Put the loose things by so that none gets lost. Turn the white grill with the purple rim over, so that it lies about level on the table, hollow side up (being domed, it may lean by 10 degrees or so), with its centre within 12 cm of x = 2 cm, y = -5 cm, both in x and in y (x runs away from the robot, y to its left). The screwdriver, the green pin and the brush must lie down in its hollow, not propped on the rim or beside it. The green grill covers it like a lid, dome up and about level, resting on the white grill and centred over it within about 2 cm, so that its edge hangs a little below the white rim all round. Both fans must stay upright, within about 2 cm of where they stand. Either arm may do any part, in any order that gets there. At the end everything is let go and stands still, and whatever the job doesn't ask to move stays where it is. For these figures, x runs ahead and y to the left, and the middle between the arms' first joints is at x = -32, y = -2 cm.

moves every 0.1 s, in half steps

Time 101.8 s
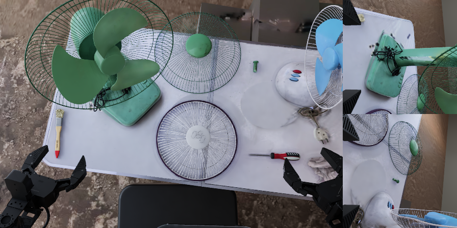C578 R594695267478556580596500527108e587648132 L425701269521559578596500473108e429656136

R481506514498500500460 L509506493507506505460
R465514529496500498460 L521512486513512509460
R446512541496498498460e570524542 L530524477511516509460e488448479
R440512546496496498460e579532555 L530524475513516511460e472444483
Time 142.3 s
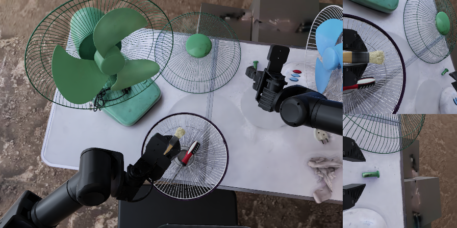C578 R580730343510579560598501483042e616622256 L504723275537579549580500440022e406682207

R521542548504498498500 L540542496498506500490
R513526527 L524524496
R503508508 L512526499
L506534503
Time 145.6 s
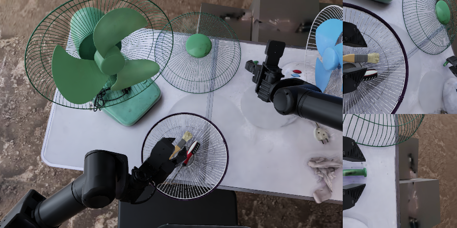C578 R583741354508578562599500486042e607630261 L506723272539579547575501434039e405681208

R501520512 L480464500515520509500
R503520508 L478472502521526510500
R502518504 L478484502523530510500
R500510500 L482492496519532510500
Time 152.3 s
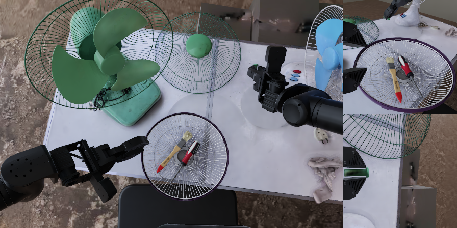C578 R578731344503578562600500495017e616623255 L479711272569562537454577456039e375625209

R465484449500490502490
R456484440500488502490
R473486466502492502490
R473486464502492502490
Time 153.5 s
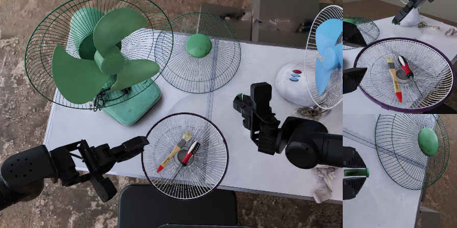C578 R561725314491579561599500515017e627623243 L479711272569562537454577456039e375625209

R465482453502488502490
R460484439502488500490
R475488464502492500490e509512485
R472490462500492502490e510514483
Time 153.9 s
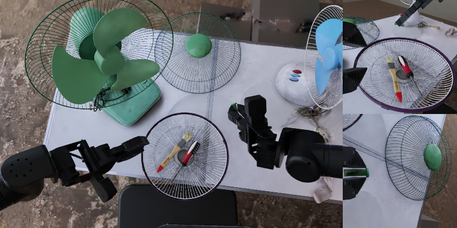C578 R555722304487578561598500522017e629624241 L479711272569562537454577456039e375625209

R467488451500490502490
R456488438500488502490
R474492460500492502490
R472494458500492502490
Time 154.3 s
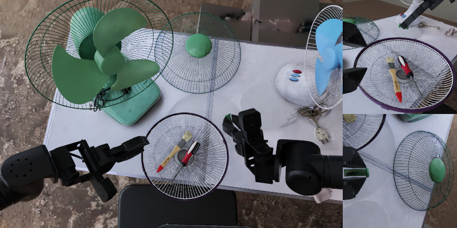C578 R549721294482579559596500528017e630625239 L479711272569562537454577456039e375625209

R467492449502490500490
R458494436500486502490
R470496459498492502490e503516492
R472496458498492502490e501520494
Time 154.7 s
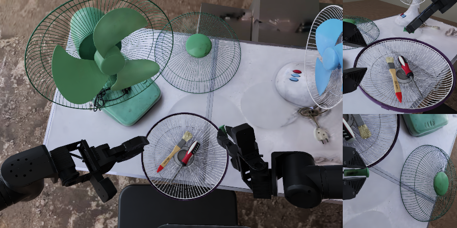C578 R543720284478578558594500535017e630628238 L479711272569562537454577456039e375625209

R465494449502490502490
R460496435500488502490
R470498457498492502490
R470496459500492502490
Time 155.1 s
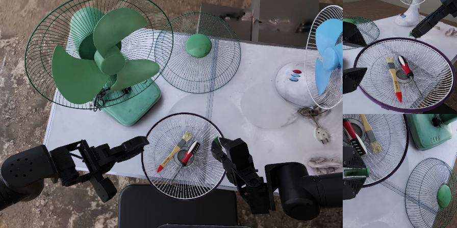C578 R538719274475578557591500541017e629631239 L479711272569562537454577456039e375625209

R463494449502488502490
R455498432498486502490
R472498456498492500490e492526501
R470504457498492502490e490532501
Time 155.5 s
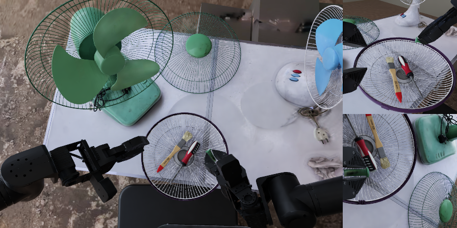C578 R532719264471578555588499547017e626636241 L479711272569562537454577456039e375625209

R463508451500490502490
R463510449500490502490
R470532463500492502490
R475552474498494502490
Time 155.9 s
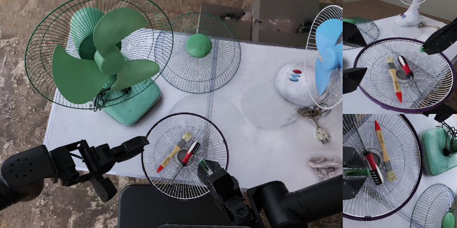C578 R526724256468578554585500552017e622643243 L479711272569562537454577456039e375625209

R482546482e485538493
R487538493e493532489
R492536503
R494532505
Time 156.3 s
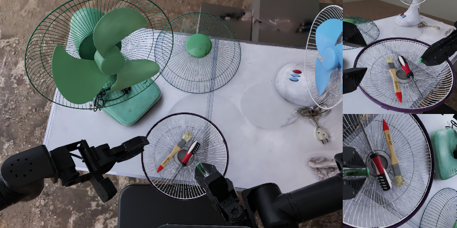C578 R525732254467579552585500553017e620649242 L479711272569562537454577456039e375625209

R492524505
R492520505
R492514505
R492510505
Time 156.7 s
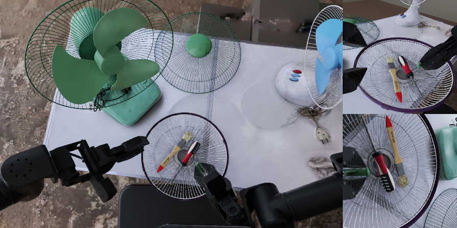C578 R525737254468579552585500553017e619651242 L479711272569562537454577456039e375625209

R492508505
R492508505
R492508505
R492508505
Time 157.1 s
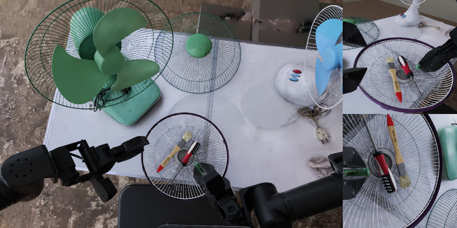C578 R525739254467579552585500553017e618652242 L479711272569562537454577456039e375625209

R494504505
R494500503
R494496503
R494496503
R494496505
R494498505
R494496503
R494496505
R494496505
R494496505
R494496503
R494496503
R494498503
R494498503
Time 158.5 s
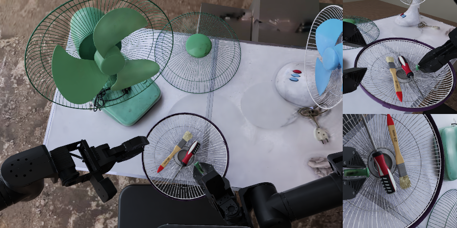C578 R524740255467579552585500553017e618652242 L479711272569562537454577456039e375625209

R496498502
R496498502
R496498502
R496498502
R496498502
R496498502
Re505502491
Re505502491
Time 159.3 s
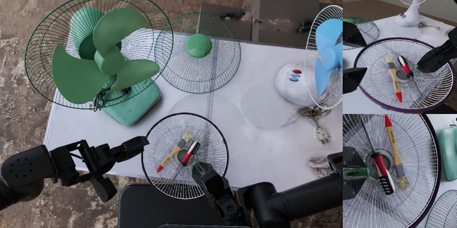C578 R523739255467578553585501553017e618653241 L479711272569562537454577456039e375625209

hold
hold
hold
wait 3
R500500500500498500518 L500500500500500500536
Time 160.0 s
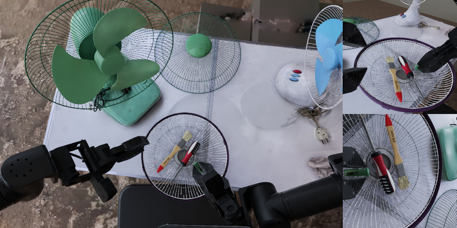C578 R524739255467578553585501553018e618653241 L479711272569562537454577456043e375625209

R500500500500498500518 L500500500500500500536
R502498500500500500515 L500500500500500500528
R500498500500500500506 L500500500500500500511
hold
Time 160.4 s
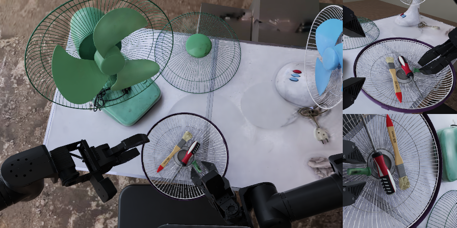C578 R524739255466578552585501553033e619652240 L479711272569562537454577456074e375625209

hold
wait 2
R504476496509500505500
R507452487515500509500
R516442476517502512500
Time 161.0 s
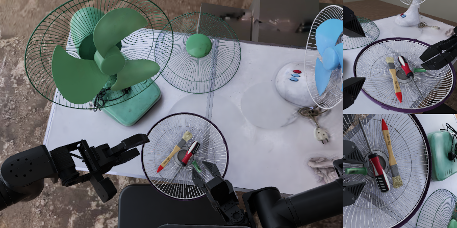C578 R524732254462572559584500554033e622651237 L479711272569562537454577456075e375626209

R515438472519500514500
R517448472515500511500
R519462464514496517500e542488434 L520498518502492500500
R520468458518492522500e545486421 L540496538504486502500
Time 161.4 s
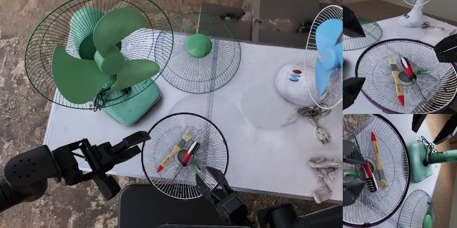C578 R526720249452556567582503557033e629649227 L482711275567562540456578455075e376629210

R532496453512494519500 L554492541506486499500
R526510455508492517500 L554492545508484499500
R523514462509492515500 L556494545508482499500
R516512474505496508500 L539496527504490500500
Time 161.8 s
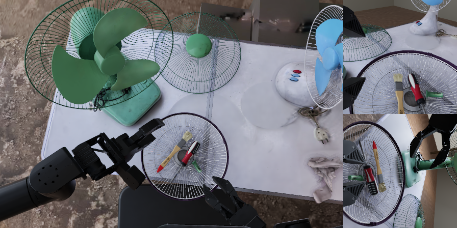C578 R531720242442544568578508561033e633648219 L492710284562559551461580455075e380645214

R514512473505494510500 L538498523502490500500
R511502469510490517500 L542498542506484501500
R516512460509490515500 L558494543506484497500
R510510473505494510500 L536498525502490498500
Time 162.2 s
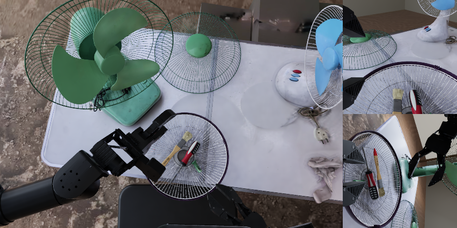C578 R533721236434534567574512566033e632651217 L501709292556557559465582454075e388660219

R510508475505494510500e495516486 L535500527502488500500
R511502471509490515500e491522485 L540500544506484503500
R517510462510490517500 L558498543506484499500
R510508477507494509500 L533502527502490500500
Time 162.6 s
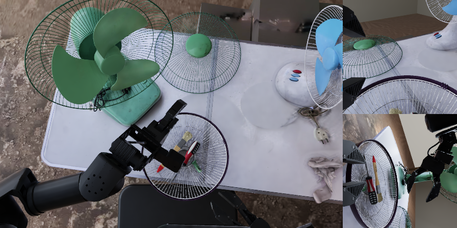C578 R535721230427522565568515571033e629656215 L509708300549555567470583454075e400672224

R500516474507496509500 L533510529500488500500
R493518465510496517500 L537514549500478504500
R491520465507494513500 L542512536500482502500
R477532468507500509500 L525520532496482502500
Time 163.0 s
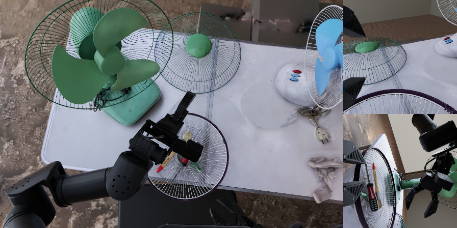C578 R534725225424512564565516574033e623666213 L516710308539555573475583450075e414680229

R463542467509506511500 L515532537492478505500
R452540464507504511500e441568447 L517528533492480503500
R451540470505506508500e446556437 L513532531490480503500
R452542478503510506500 L507536533488478505500
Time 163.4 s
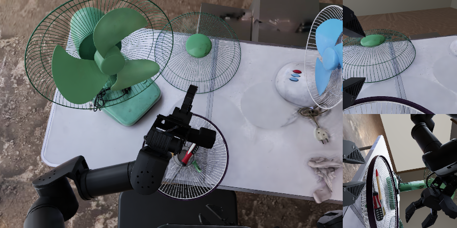C578 R525733219426503568567516572033e611678205 L518716315526561575482579442075e427685233

R444538479503510506500 L507534531488478505500
R441534487502510504500e435540446 L505534532490480503500e565510510
R441530495500508502500e444530443 L505532530490482503500e559508509
R456526500498510500500 L500528526490482503500
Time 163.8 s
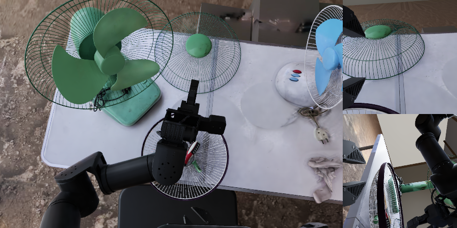C578 R515739217430500571570517569033e599686197 L520722320516567573488575434075e439686236

R464520499500508500500 L502520522494484503500
R478512498 L499512514496492502500
R492504499e492502477 L499514514496492502500
Re504496476 L500516518494488503500
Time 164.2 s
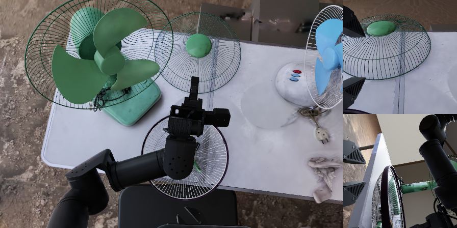C578 R509741217432500573572517567033e593688193 L520726323508570571494571430075e446686238

R506504499 L503514516494490503500e530488521
L500510516496492502500e520488520
L499508512498494502500
L503508508498494502500
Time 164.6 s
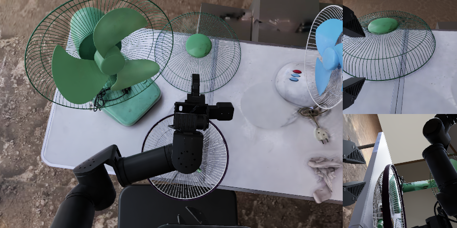C578 R510741217433500574573517567033e593688191 L521728326504572570497570428075e451685240

L501510508498494502500
Re503498486 L501510508498494500500
Re503498486 L499508510496494500500
R504502502 L499504506
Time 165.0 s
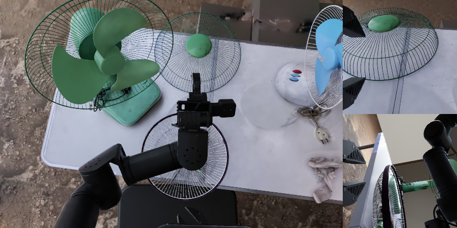C578 R509741217432500574573517567033e593688189 L521730327500573568499568427075e455684241

L498500504
hold
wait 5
L500514504500502500500
L501526508498504500500
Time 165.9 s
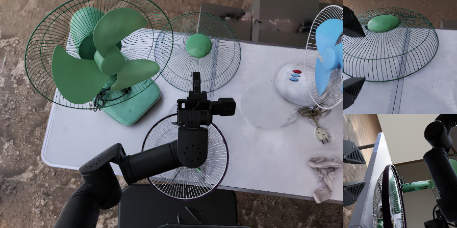C578 R510741217432500574573517567033e593688189 L521730328501573568499568427075e455684241

L499544510496506500500
L497552514496506500500
L496544520496504502500
L498528526e504486522
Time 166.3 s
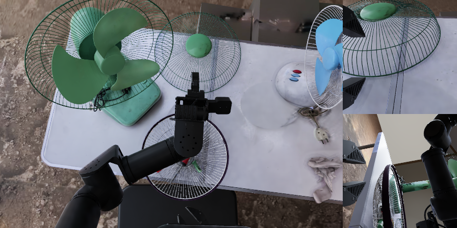C578 R510741217432500574573517567033e593688189 L521740331503575566496566425075e455685240

L501512516496502500500e498484526
L498500504496502502500
L498502502500502502500
L499504506506502501500
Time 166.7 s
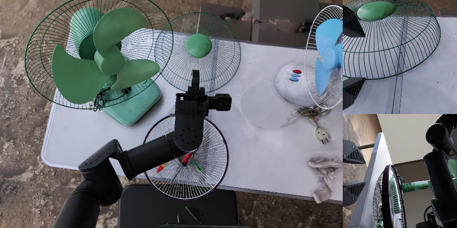C578 R510741217432500574573517567034e593688189 L522740333504576565495565424075e456682243

L502504522
L503506532
L504498544502502500500e507476529
L502496546e505474534
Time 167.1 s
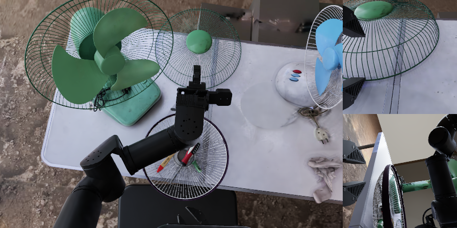C578 R510741217432500574573517567034e593688189 L523742340505576565495565425075e458680246

L500494546502504502500
L504498542
L504498540502502500500
L501498536502502500500
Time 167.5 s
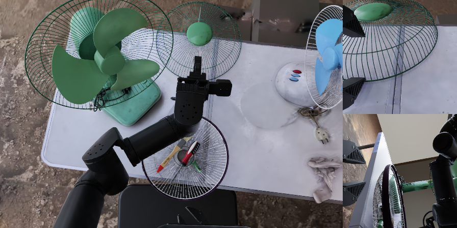C578 R510741217432500574573517567034e593688189 L524741348506575566493566425075e460676250

L500500520
L500500516500502502500e500480520
L504500518e502478522
L498494524
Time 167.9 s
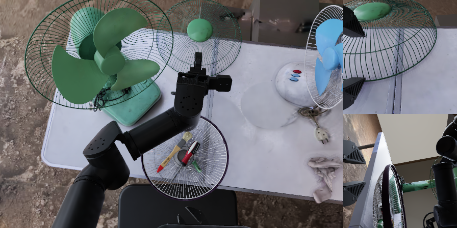C578 R510741217432500574573517567034e593688189 L525741351507575565492566425075e461673253

L499500512
L503500508500502500500
L501500510
L499498514502502500500
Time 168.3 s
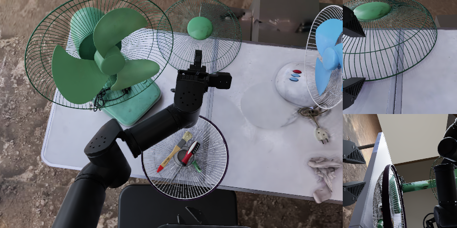C578 R510741217432500574573517567034e593688189 L525741353507575565492566425075e462671255

L501498514
L503500510
L501498508
L498498504
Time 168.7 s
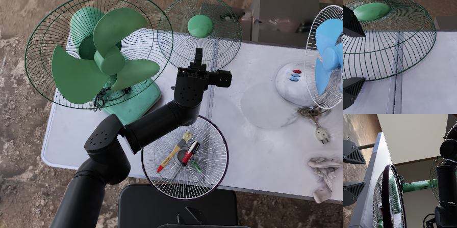C578 R510741217432500574573517567034e593688189 L525741355508575565491566425075e463669257

hold
hold
L498502496
L497504492
L497508490
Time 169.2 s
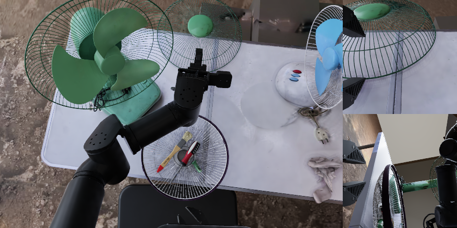C578 R510741217432500574573517567034e593688189 L525741354508575566491566425075e462669257

L497508492
L498508496
L498508498
L498508498e495494507
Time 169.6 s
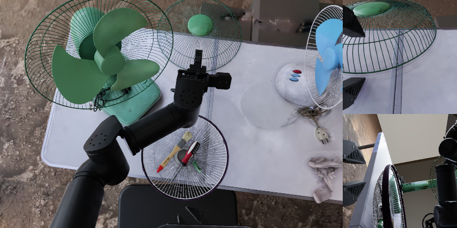C578 R510741217432500574573517567034e593688189 L525742353508575566491566425075e462669256

L498508498e495492509
L500500500500500500500
L500500500
hold
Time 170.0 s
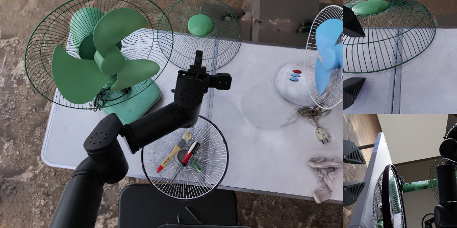C578 R510741217432500574573517567034e593688189 L526743353508575565491566425075e462668257

hold
L497500508500502502500
L495500514
L497500512
L501500506
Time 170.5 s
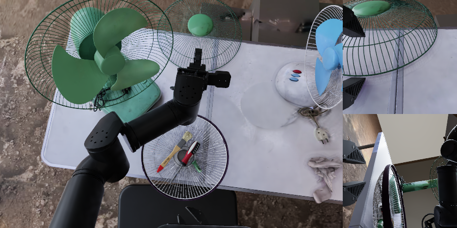C578 R510741217432500574573517567034e593688189 L525743355508575565490566425075e462668258

L501500506502500500500
L501498508508500499500
L503496506514500499500
L502500502514500499500
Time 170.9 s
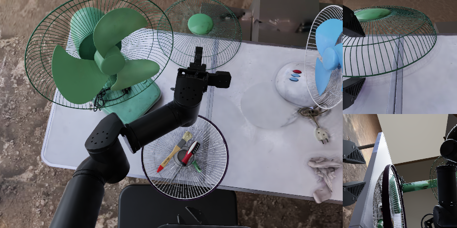C578 R510741217432500574573517567034e593688189 L526741357508571570491570429075e462668257

L500504502514500499500
L499500506512500499500e492504499
L498502504510500499500e490502501
L498498504508502501500
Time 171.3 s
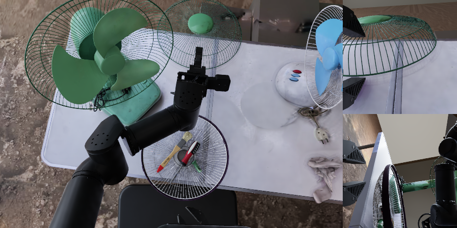C578 R510741217432500574573517567034e593688189 L526741359509564576492577437075e462669256

L498504498
L498506496
L498504496
L498504498
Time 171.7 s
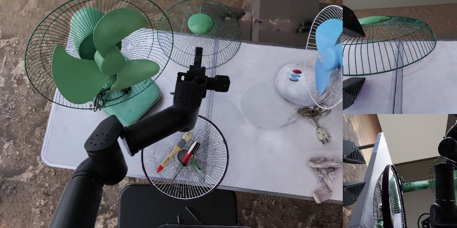C578 R510741217432500574573517567034e593688189 L526741359509563577492577437075e461670256

L498504498
L498504498
L500504498
L500504498
L498504498
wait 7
L500498504512500497494
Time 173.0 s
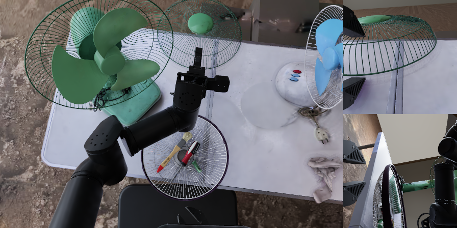C578 R510741217432500574573517567034e593688189 L526741359510562578492579439074e461670256

L501494508526500496494
L500500504518500496495
L500502502510498497500
L498498504
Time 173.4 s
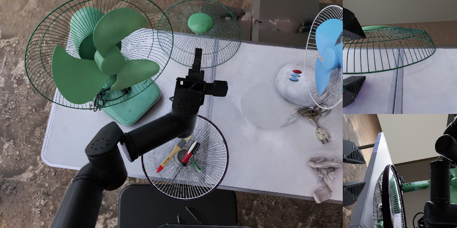C578 R510741217432500574573517567034e593688189 L526740360511551585493586449070e461673253

hold
hold
hold
hold
L500500500500500500476
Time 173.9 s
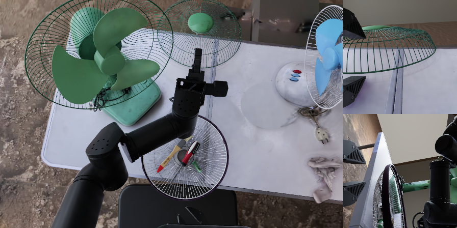C578 R510741217432500574573517567034e593688189 L526740360510551585494586449067e461673253

L500500500500500500476
L500500500500500500482
L500508498496500500486
L500508498496500500486
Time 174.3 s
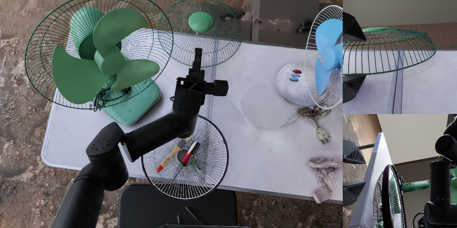C578 R510741217432500574573517567034e593688189 L526739361510550586494586450060e461673253

L498508496498500500486
L498508496
L500508496
L500508496
L498508496
L497508494
L497508494
L497506490
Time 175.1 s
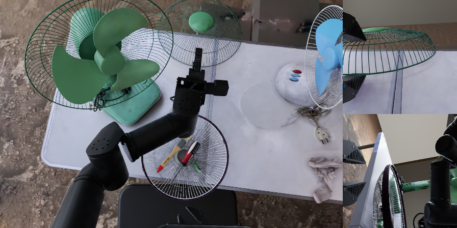C578 R510741217432500574573517567034e593688189 L526739361510550586494586450060e461673253

L497506486
L496508482
L496510480
L496510476
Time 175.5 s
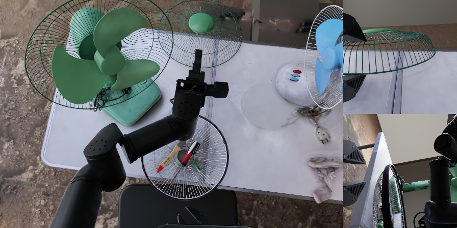C578 R510741217432500574573517567034e593688189 L526738359510550586495587450058e459674252

L496510476
L496512482
L496512482
L496512480e486498505
